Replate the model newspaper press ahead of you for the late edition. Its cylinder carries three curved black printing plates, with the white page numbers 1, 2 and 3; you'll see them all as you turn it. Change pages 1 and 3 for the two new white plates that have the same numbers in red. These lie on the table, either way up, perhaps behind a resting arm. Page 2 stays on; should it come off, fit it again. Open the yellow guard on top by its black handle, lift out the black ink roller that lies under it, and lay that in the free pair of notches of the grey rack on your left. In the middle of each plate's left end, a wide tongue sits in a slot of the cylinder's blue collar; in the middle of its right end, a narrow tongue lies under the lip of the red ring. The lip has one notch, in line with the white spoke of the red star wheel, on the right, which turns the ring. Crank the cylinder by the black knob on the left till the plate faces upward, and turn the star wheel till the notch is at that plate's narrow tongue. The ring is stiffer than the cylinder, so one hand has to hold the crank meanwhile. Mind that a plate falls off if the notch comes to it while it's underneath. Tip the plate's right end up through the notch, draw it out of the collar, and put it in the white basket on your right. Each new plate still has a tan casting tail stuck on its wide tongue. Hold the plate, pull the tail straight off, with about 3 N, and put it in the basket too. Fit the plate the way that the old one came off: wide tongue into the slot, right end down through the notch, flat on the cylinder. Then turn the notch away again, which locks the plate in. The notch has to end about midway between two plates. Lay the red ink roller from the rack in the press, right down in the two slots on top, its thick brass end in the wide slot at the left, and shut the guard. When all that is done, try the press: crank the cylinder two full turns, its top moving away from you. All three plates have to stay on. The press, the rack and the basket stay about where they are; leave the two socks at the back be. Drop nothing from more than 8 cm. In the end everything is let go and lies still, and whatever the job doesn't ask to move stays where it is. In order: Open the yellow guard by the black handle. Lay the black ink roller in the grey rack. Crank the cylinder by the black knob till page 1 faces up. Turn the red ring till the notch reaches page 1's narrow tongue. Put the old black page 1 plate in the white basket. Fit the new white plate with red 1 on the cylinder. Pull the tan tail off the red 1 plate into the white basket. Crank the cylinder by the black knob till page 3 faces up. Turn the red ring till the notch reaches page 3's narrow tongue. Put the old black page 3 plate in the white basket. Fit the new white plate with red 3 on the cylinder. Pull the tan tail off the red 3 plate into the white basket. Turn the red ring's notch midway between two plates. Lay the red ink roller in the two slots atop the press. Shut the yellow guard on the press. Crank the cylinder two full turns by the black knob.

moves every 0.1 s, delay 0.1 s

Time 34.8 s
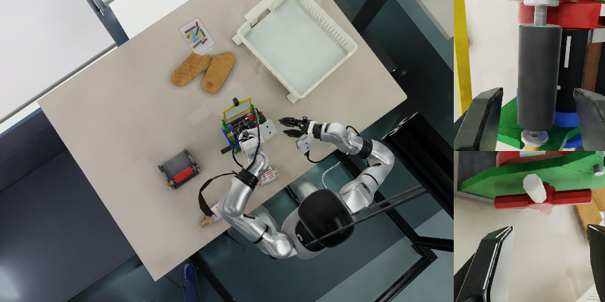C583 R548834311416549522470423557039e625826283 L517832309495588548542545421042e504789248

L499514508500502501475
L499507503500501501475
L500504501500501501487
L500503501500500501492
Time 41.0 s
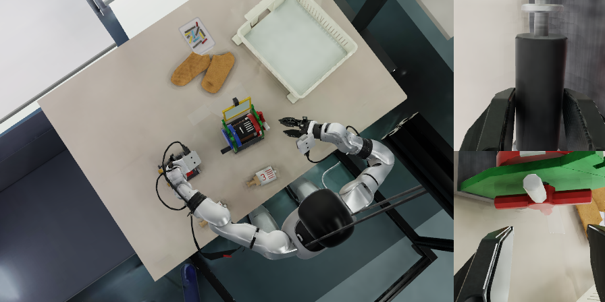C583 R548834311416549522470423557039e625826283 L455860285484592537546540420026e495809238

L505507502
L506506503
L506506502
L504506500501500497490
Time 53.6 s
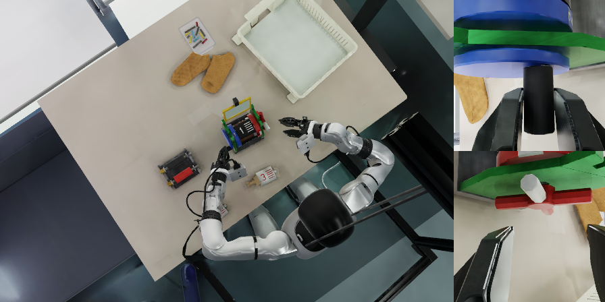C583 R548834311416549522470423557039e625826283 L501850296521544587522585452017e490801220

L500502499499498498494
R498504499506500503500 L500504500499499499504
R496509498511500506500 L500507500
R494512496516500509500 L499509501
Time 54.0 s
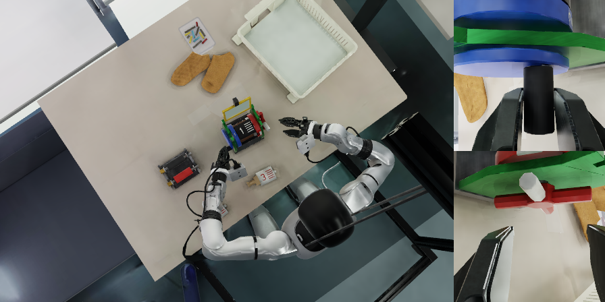C583 R547836311415547524472421555039e625827282 L501851296521545587522585452017e490802220

R493510496517500509500 L499509501
R493510495518499509500 L499506500
R493511496518499509500 L499503500
R494513496517499509500 L500502499
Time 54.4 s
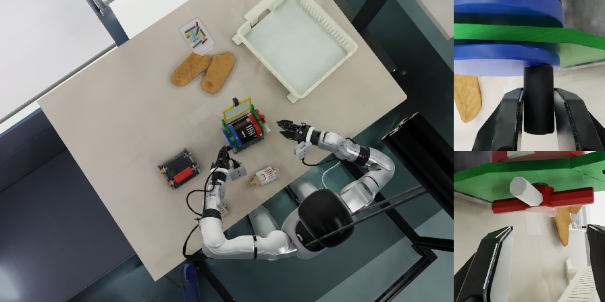C583 R546840310411532533482409538039e627832277 L501853297520545587523584451017e490803221

R494513495517499508500 L500502499
R486510498511499505500 L500502499
R479508502505499502500 L500502499
R483505503 L500502499
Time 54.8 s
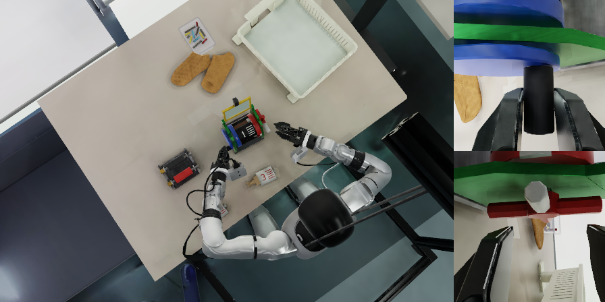C583 R542844310409518538490403522039e625836274 L501853297520545587523584451017e490803221

R486507503500500499493
R486506502500500499493
R485504502
R488505502
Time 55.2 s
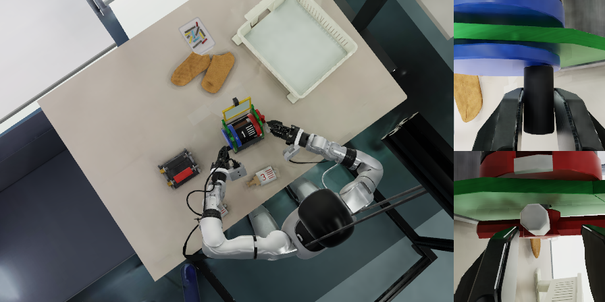C583 R537845312409517538490403521033e619839277 L501853297520544587523584452017e490803221

R493503500499499499475
R496502498499499500475
R498499498500499501488
R498499498500499500495
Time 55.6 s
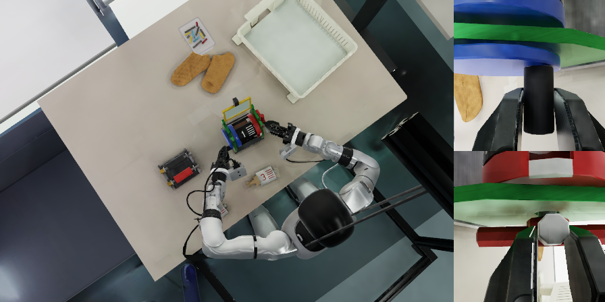C583 R535846313409518538490403521013e617840278 L501853297520544587524584452017e490803221

R498499498500499500495
R498499498500499500495
R498497498493499496490 L500503499
R498495499486499493490 L500504498
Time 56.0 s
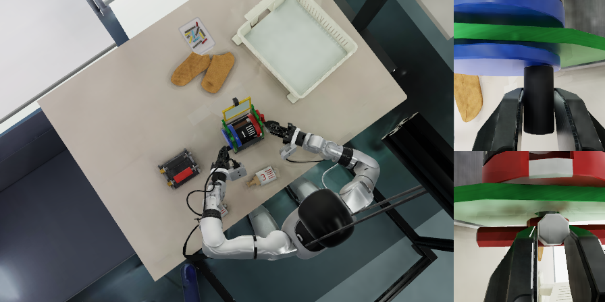C583 R535846313409519538489403522013e617839278 L501853297520544587524584452017e490803221

R498494499480500490490 L499505498
R498494499479500490490 L499506497
R498494499479500490490 L499506497
R498494500479500490490 L499506497
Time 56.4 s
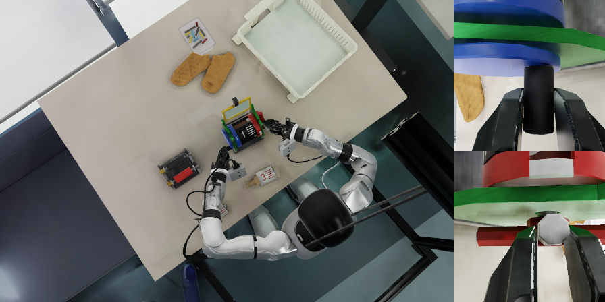C583 R534844314413538532477412542013e615838282 L501853297520543588524585453017e490803221

R498496499486500494490 L499506497
R498498498493499498490 L500506497
R499498497 L500506497
R499498497 L500506497
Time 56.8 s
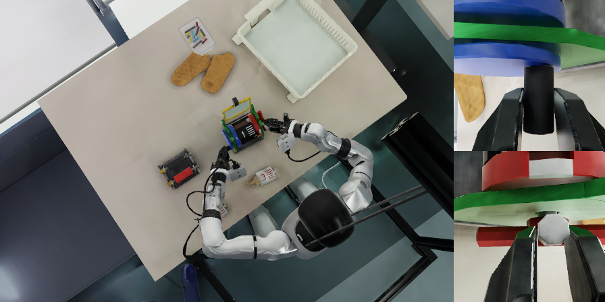C583 R534843314416548526472421555013e612836286 L501853297520542588524585454017e490803221

R499498497 L500506497
R499498497 L500506497
R499498497 L500506497
R499498498 L500506497
R498497499492499497490 L500506497
R497495500485499493490 L500506497
R497495500480500490490 L500506497
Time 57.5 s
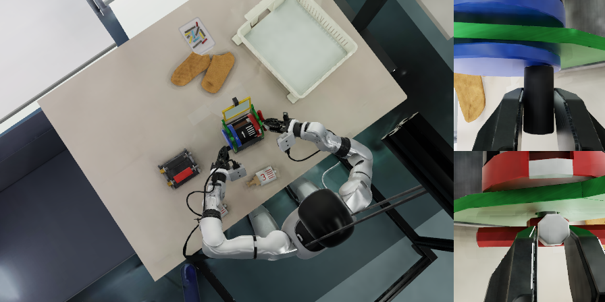C583 R534843314417552523470425559013e610835287 L501853297520542588524585454017e490804221

R497495501480500490490 L500506497
R497495501479500490490 L500505497
R497495501479500491490 L501505497
R496496502479500491490 L501505497
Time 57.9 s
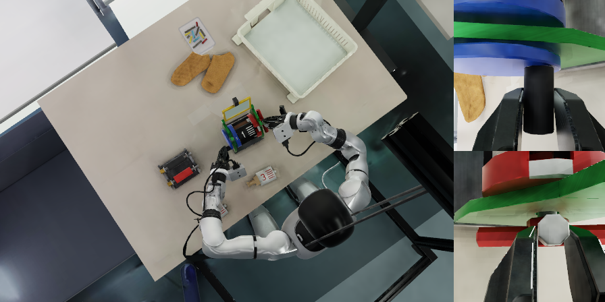C583 R533842316425566508461447575013e604829293 L501853297520542588524585454017e490804221

R496496502479500490490 L501505497
R496496502479500490490 L500505497
R496496502479500490490 L500505497
R496497501486499494490 L500505497
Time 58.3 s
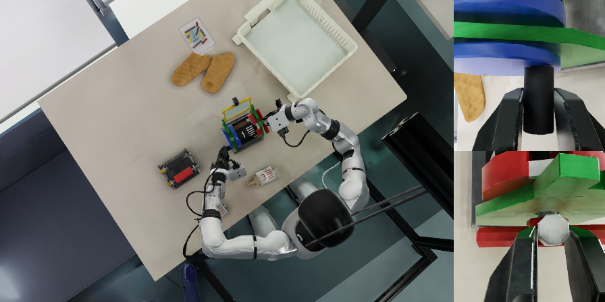C583 R533841317435575491457473586013e597823297 L501853297520542588524585454017e490804221

R497498499494499498490 L500505497
R498497498e502493502 L500502499
R498497498e503492503 L501499500
R497498498500499501522
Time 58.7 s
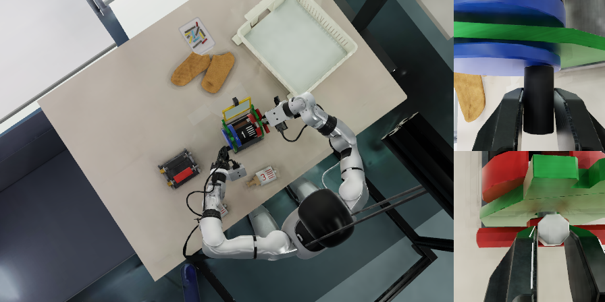C583 R532841318437576485456481588013e594820298 L501853297520542588524585454017e490804221

R497497498500499501522
R498497499500499501515
R498496500
R498496500
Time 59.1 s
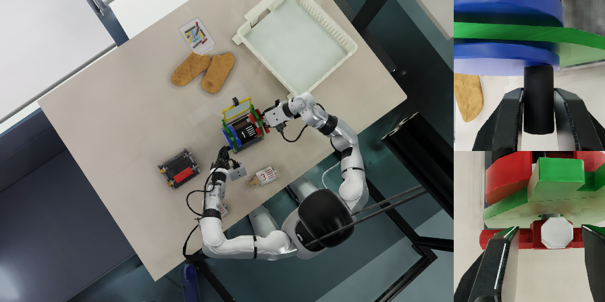C583 R532841317437576484455482588033e595819299 L501853297520544588523585452017e490803221

R498496501
R498496500
R504489502
R510481503
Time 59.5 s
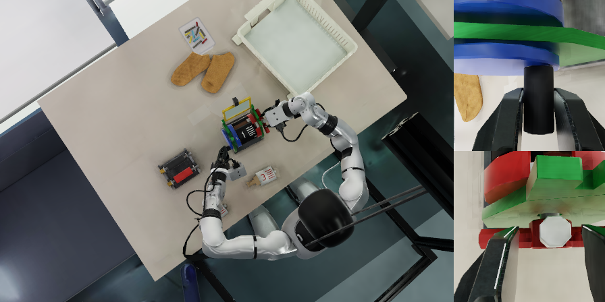C583 R533841317437576484455482588033e595819299 L501853297520544587523585452017e490803221

R511472499504503501500
R507467493507505502500 L499501500
R495472483512509502500e507484503 L498502501
R484478477515512502500e494486503 L498503502
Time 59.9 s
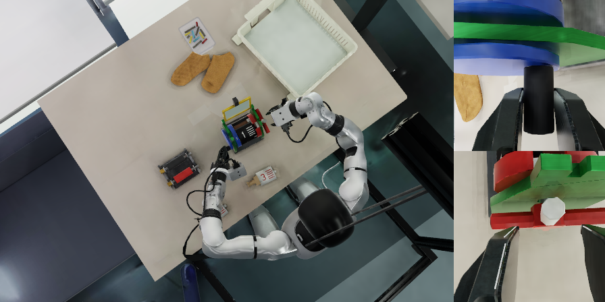C583 R536833317437577491460477589033e598816299 L501853297520544587523585452017e490803221

R487491482510509500500 L499503502
R486500486509506497515 L500502501
R485501491510504495515
R484500490511502494508
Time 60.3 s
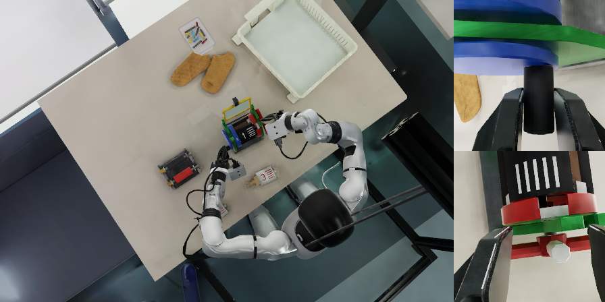C583 R531829309438578506466466588043e595812300 L501854297520544587523584452017e490804221

R488503494510502494521 L500501500501500499514
R489505497508501494520 L500500500501500499506
R490504499507500495510
R492503501505500496500 L501496502
